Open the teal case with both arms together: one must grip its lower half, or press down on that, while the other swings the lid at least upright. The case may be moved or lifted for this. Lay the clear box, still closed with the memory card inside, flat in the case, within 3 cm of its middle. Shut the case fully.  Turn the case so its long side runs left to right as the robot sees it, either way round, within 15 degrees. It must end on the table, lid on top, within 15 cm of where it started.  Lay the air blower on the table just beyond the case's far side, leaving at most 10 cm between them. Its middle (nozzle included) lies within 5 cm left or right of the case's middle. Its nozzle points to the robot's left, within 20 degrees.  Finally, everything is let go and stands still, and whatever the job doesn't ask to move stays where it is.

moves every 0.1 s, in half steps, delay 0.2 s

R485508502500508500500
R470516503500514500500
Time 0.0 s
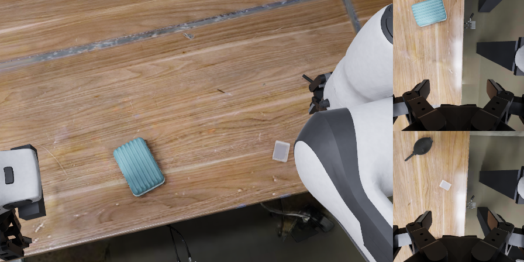C572 R550678308499600500526500404085e581596194 L430682277502600499525499403085e460596163

R438536507500526500500
R417550509500538500500
R402558511500544500500
R401556513500544500500
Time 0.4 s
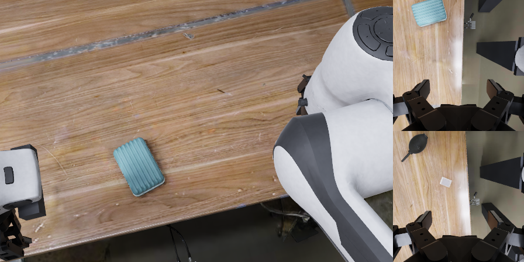C572 R539685309499600500507500400085e578594199 L430682277502600499525499403085e460596163

R403552514500544500500
R403554514500546500500
R403556514500546500500
R403554514500544500500
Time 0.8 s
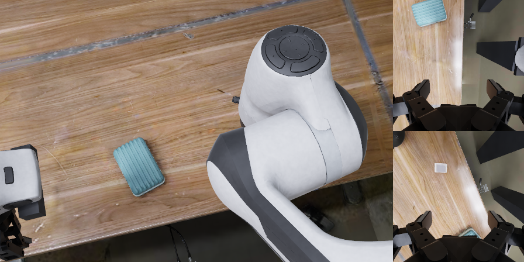C572 R519696311500600500474500404085e570590212 L430682277502600499525499403085e460596163

R401554513500544500500
R403554516501544498500
R405560516501544498500
R405562516500542500500
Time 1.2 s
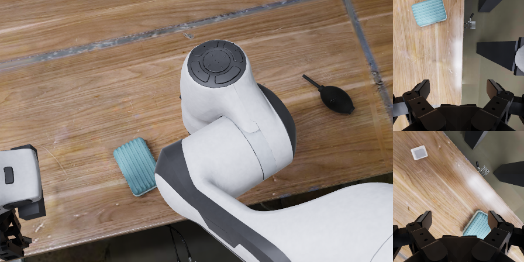C572 R499708313500600500443500418085e562589230 L430682277502600499525499403085e460596163

R407566515500540500500
R407570515501538498500
R410574513501532498500
R415578515501526498500
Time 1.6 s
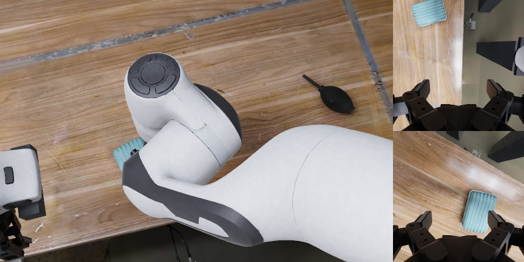C572 R479722315500600500421499439085e555594251 L430682277502600499525499403085e460596163

R445560514502518501500
R464542511502508501500e454526519
R486514505
R494502500
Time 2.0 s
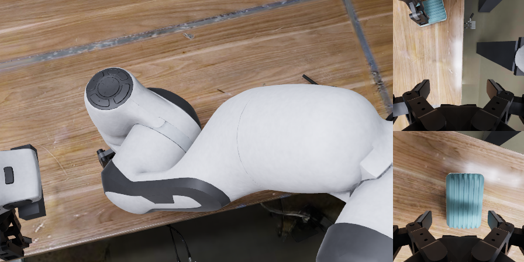C572 R467735317500600500413500450085e547601266 L430682277502600499525499403085e460596163

hold
R505500505
hold
hold
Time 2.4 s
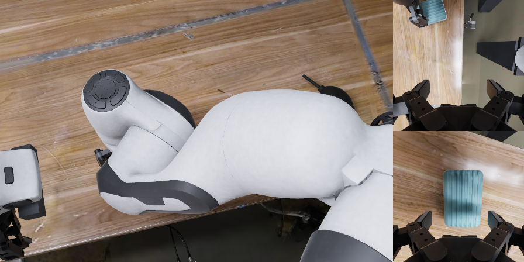C572 R466735317500600500413500450085e544602265 L430682277502600499525499403085e460596163

hold
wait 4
R504520486
R509538473500502500500
R509556467
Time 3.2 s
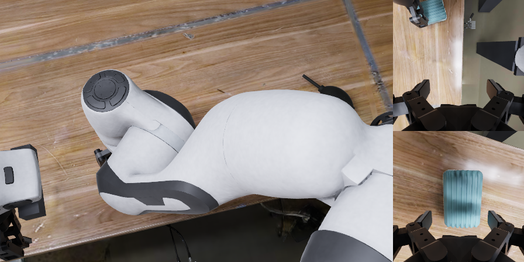C572 R466736316500600500413500450085e543603265 L430682277502600499525499403085e460596163

R505558472
R501544488
R502532501
R501512504500502500460e477504486
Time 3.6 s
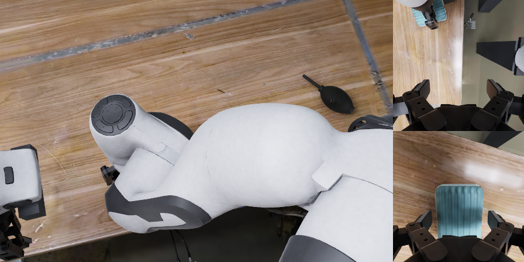C572 R468747310500600500413500451085e539604265 L430682277502600499525499403085e460596163

R498502501500500500460e477498475
R493496496500500500460 L502514509502500494500
R501496498502500501460 L502526515503500488500
R507492504500498500460 L503558534506500477500
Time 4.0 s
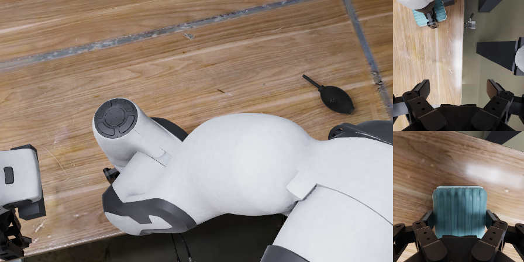C572 R467749310500600499413500451073e535605263 L431682277503600499525499403085e458595165

R504482501500496500460e496490476 L504576547509500467500
R500484500500484500490e494492476 L506590557512500462500
R498492499500472500490 L505588559512500462500
R501502504500454500490 L508586558512500462500
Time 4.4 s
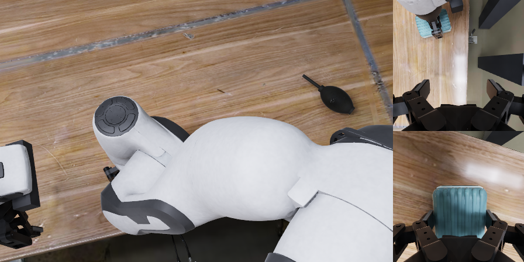C572 R468746311500600500416500446073e535605262 L432697285524597505525499403085e452591177

R505502514500436500490 L506586557510502461500
R500500515500430500490 L503586561510500461500
R499500512500428500490 L504586563512500462500
R499502512500426500490 L507586562512500462500
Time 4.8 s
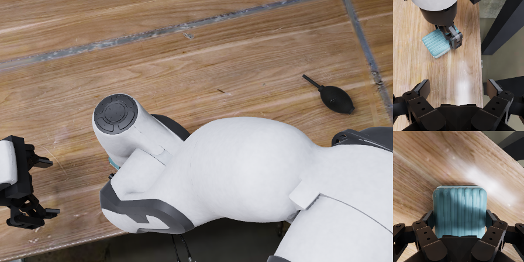C572 R468747313500600500446500416073e536605262 L433715296550586511525499403085e443590204

R501500513499426502490 L505586559512500462500
R501500511498430499490 L514578547510500471500
R501500511498434499490 L521570537507500483500
R498500508500454500490 L540558523502500494500
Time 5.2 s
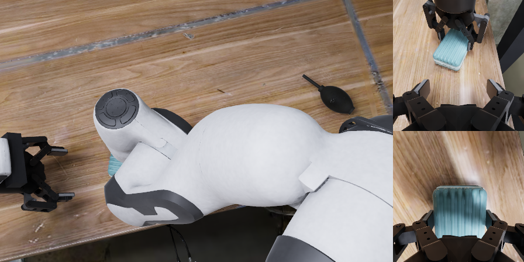C572 R469747315500600500499500400073e538605266 L435733307570569517524499403085e441597233

R497500505499470502490 L542556519
R499500502500486500490 L536552514
L528542511
L513520507
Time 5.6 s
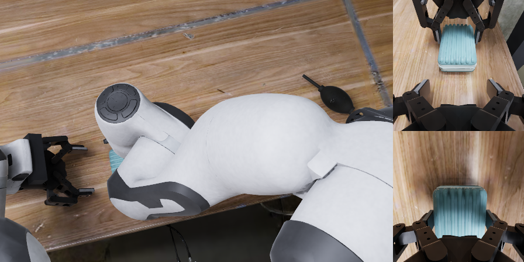C572 R469747317500600500524500403073e539606268 L444745310572567517524499403085e441603245

L499506504
L496500501
hold
hold
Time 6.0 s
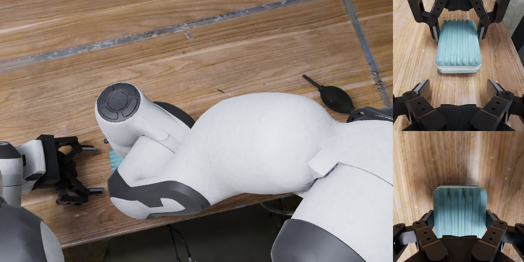C572 R469747317500600500524500403073e539606268 L446747311572567518524499403085e442605248

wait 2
R500506500 L510512503
R500512500 L520522503
R498512499 L530528506
R498510501 L529524508
